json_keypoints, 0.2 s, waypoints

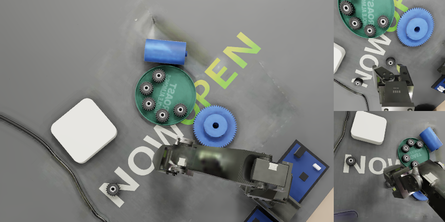R 99 50 27, 1 0 -100, -89 -45 -1, 36. Camera 67 103 714, 12 -14 -98, -76 -65 0
{"arm": {"points": [97.8, 50.0, 147.0, 124.3, 62.7, 27.4, 74.6, 37.9, 26.6]}}

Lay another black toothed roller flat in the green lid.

{"arm": {"points": [97.2, 50.0, 138.4, 118.4, 60.2, 18.6, 78.1, 39.9, 18.2]}}
